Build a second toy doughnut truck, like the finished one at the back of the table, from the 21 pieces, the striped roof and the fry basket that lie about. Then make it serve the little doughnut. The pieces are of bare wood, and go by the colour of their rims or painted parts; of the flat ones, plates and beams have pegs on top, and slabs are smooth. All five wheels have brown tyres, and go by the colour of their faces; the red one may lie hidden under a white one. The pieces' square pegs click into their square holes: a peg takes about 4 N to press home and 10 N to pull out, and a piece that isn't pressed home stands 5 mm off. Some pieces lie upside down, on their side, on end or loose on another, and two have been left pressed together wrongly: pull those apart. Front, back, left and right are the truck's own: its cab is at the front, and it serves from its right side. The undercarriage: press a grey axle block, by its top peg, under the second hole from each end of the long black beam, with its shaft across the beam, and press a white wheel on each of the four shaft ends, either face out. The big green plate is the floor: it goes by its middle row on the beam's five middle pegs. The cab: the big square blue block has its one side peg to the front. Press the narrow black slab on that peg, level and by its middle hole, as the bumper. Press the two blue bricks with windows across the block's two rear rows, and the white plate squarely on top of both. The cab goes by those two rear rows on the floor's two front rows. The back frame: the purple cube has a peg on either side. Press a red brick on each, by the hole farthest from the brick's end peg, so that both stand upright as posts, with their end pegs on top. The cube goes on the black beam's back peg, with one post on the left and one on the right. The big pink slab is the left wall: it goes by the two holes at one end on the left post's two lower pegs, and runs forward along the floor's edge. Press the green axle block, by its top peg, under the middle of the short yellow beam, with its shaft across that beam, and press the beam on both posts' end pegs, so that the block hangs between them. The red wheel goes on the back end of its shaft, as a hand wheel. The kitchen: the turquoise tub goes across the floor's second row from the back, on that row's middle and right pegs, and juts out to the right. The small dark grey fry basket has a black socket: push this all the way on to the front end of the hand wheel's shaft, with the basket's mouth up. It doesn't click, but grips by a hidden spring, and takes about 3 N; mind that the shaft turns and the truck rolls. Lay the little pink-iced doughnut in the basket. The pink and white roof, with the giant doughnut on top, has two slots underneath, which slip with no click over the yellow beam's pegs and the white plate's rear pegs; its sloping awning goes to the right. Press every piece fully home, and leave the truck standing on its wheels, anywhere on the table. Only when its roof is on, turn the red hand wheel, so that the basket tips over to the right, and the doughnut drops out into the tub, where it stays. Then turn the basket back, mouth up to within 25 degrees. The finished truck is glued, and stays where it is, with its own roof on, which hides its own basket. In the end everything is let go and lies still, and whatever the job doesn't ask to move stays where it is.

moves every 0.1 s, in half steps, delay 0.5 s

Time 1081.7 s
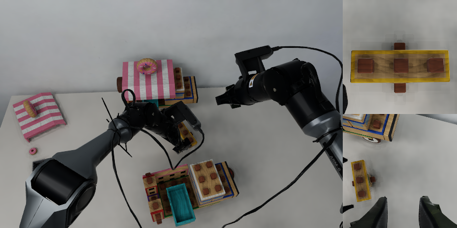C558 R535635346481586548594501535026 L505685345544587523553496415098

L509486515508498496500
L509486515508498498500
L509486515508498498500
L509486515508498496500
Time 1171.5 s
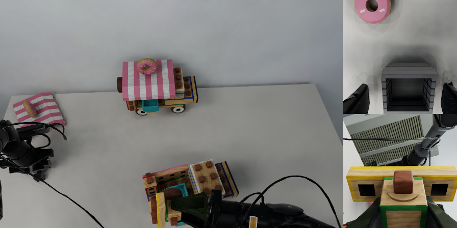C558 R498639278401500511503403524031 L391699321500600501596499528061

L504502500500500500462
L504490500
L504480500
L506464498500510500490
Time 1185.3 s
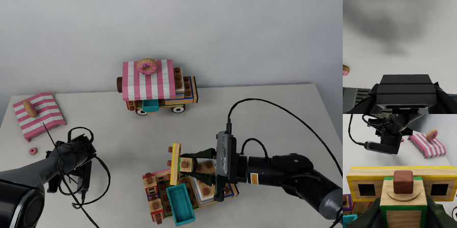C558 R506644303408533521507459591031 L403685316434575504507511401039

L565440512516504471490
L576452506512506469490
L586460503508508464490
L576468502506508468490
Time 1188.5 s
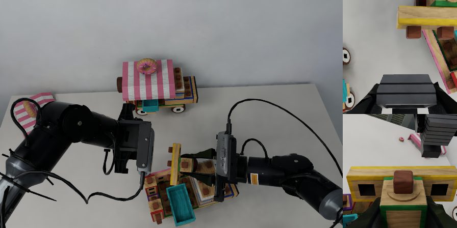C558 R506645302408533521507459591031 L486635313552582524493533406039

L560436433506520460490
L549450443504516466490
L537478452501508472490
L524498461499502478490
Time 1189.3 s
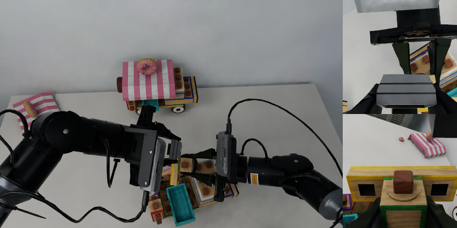C558 R506645302408533521507459591031 L502621300578561516488539409039

L513488491505500490490
L510492493505502490490
L510492493505502490490
L510488495503502490490
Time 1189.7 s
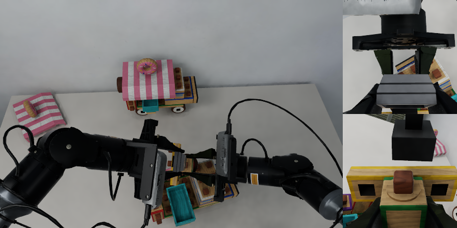C558 R506645302408533521507459591031 L503625297580559514490536407039

L510488497502500492490
L510488501504500492490
L508488500504500492490
L508486498502500492490
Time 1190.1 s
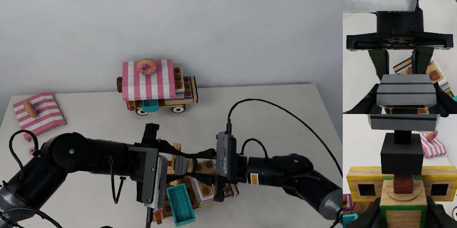C558 R506645302408533521507459591031 L504627296581558514490536407039

L508484496502500494490
L506484496502500494490
L506484496502500494490
L506484496502500494490
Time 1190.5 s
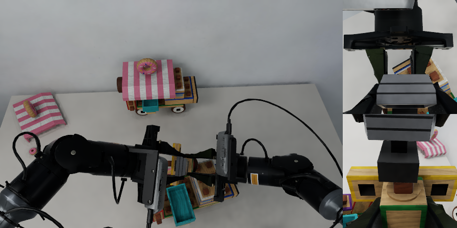C558 R506645302408533521507459591031 L504628296581557514491537408039

L506484498502500494490
L506484496
L506484496
L506486496
L506486496
L506486496
L506486496
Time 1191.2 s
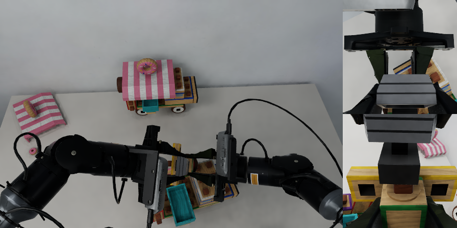C558 R506645302408533522507459591031 L504628297582556515491537408039

L506486496
L504488496
L502488498
L502490498
L502490498
L502490498
L502490498
L502490498
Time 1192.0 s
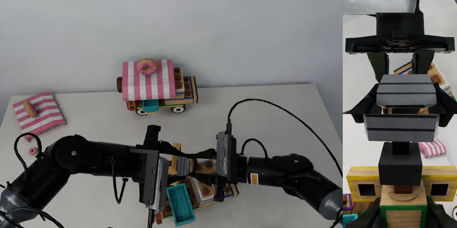C558 R506645302408533522507459591031 L505627296582555514491537408039

L500490498
L500492500
L500494500
L500494500
L500494500
R496490496502498504490 L494504504500502500490
R492480492502494506490 L488514505498502502490
R491476489504494508490 L488518503
R489472487503492510490 L488522501496502506490
R487466485503490512490 L490528501494500508490
R485456481505488514490 L488536501491500510490
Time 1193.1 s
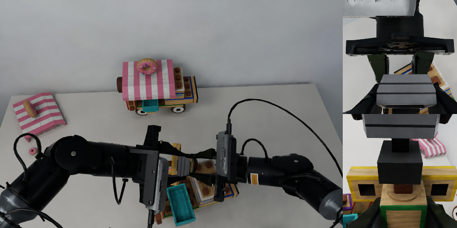C558 R506645302408533522507459591031 L505627296583555514491538408039

R481448477505486516490 L486542501491500512490
R479440473505484518490 L484546501489500513490
R481442473505484518490 L484546503489500513490
R481444475505486518490 L484546503489498513490
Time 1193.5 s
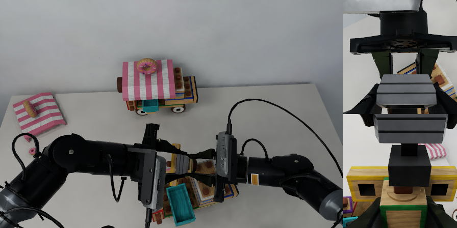C558 R506644302408532521506459591031 L504627297583554515492539408039

R487458483505490512490 L488534501493500510490
R491470489503492510490 L490524501494500508490
R492476494502496508490 L492520500496502506490
R494482496502498506490 L494514498496502506490
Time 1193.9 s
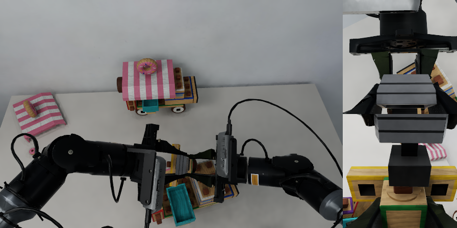C558 R506644301407531520506459591031 L504626297583554515491539408039

R494484498 L494512500
R496488500500498504490 L494508500498502504490
R498494502500500502490 L494506498
R500500504500502500490 L496502496498502502490
R502504504500502498490 L496498496
R504508506498504496490 L498494496500502500490
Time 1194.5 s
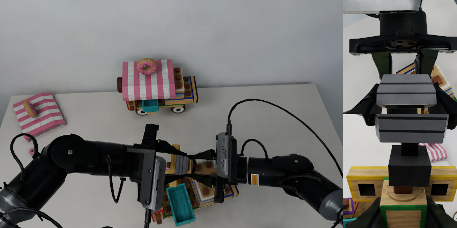C558 R505643301407531520506459591031 L504626297583554515492538408039

R504508508 L498494496
R504506506 L496496496
R502504504 L496496496
R502504502 L496496496
R502504502 L498498496
R502504502 L496498496
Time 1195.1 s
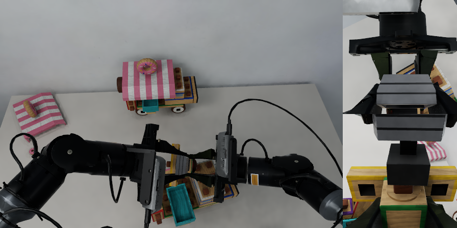C558 R506644302407532521507459591031 L504626296583554515491538408039

R502504502 L496498498
R502502502 L496498496
R502502502 L498498496
L498498496
L496498496
L496498498
L496498496
L498498496
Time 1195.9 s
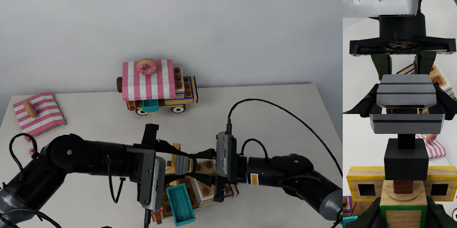C558 R506644302408532521507459591031 L504626296583553515491539408039

L498498496
L496498496
L496498498
L496498496
L498498496
L498498496
L496498496
L496498498
L496498496
L498498496
L498498496
L500500498
L504502500500498502490
L506504500
L506504500
L504506502
L502506502498496502490
L502506502
L500508502
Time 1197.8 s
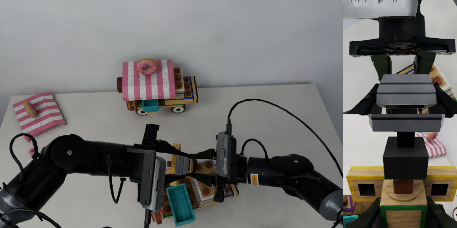C558 R506644302408533521507460591031 L505626296583553515491539408039

L498508502
L498508502
L496508502
L496508502
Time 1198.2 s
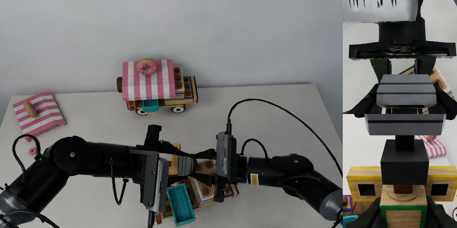C558 R506644302408533521507460591031 L506626296583553515492539408039

L498508502
L496508502
L496508502
L498508502
L498508502
L496508502
L496508502
L496508502
L498508502
L498508502
L498506502
L498506502
L498506502
L498506502
L498506502
L498506500
L498504500
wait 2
L500504502
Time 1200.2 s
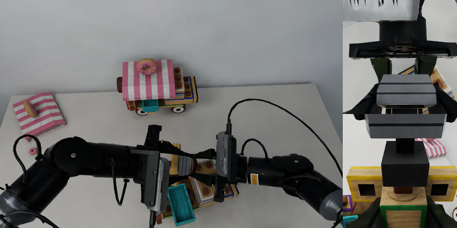C558 R506644302408533521507459591031 L506626296583554516493538408039

L500506502
L500508502
L500508502
L502510502498500502490
L502508504
L502510504
L502510506
L504510506
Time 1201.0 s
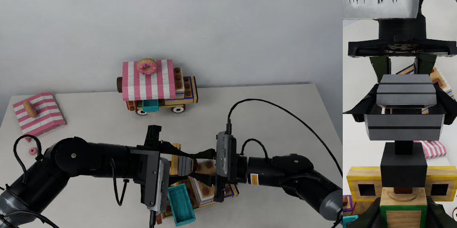C558 R506644302408533521507459591031 L505627296583554516493538408039

L502512506498500502490
L504512506
L504512504
L502512504498500502490
L502512504
L502510504
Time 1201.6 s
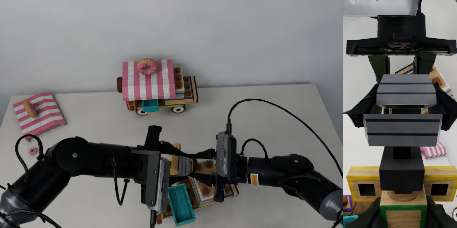C558 R506644302408533521507459591031 L505627296582555515493537408039

L502510502
L502510502
L502510502
L502510502
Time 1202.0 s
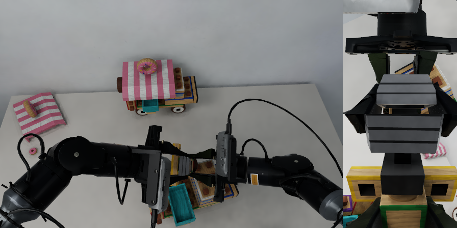C558 R506644302408533521507459591031 L506628297582555515493537407039

L502510502
L502508502
L502506500
L502504500
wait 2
R496490496502496504490 L498510502
R492480492502494508490 L494518504502502498490
R489476489504492508490 L494524506
R487470485503490510490 L494528504500500502490
R485460481503490514490 L492532504496498506490
R481450477505486518490 L490538505494498508490
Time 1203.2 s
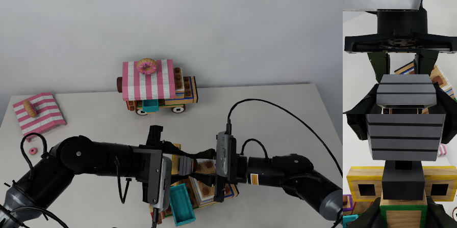C558 R506644302408533521507459591031 L506629297582555515492537407039

R479442473507484520490 L490546507493498510490
R478434467507482522490 L488552507493498512490
R478434467507482522490 L488550507491496512490
R478434469507482522490 L488550507491496510490
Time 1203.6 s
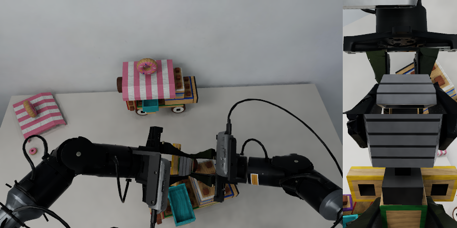C558 R506644302408533521507459591031 L506630297583553515492539408039

R481450475505486516490 L490538505494498508490
R485460479503488514490 L492528504494498506490
R487466483503490512490 L494520502496498506490
R489472487501492510490 L496516502496498504490
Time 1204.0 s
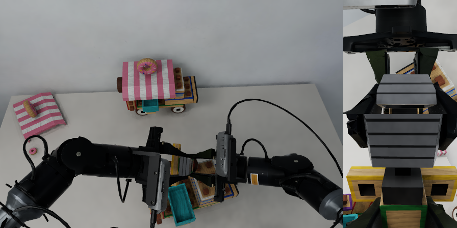C558 R506645302408533521506459591031 L506630297583553515492539408039

R491474487501494510490 L496514502
R493478490502494508490 L496512500496500502490
R492484492502496506490 L498506500
R494488494 L498502498498500502490
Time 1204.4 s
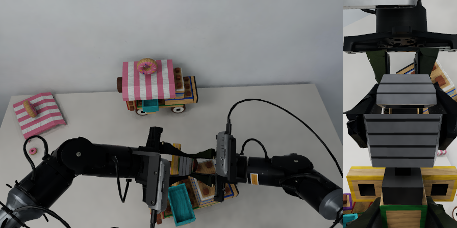C558 R506645302408533521506459591031 L506630298583553516492539408039

R496492496500498504490 L498498498498500500490
R498496498500500502490 L500496498
R498496498 L500496498
R498496498 L500496498
R498496498 L498496500
R498496498 L498496500
R498496498
R498496498
R498496498
R498496498
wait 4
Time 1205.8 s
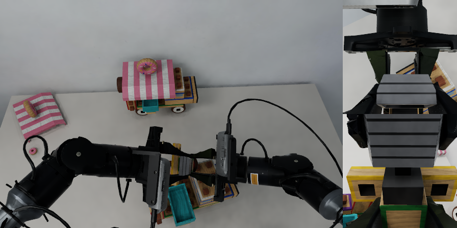C558 R506644303408533522507459591031 L506630298583553516493539408039

L500500498500502500514
L500500498500500500514
L500500498500500500512
hold
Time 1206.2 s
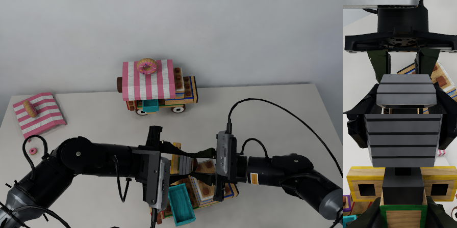C558 R506644303408532522507459591031 L506630298583553516493539408039

hold
hold
hold
hold
hold
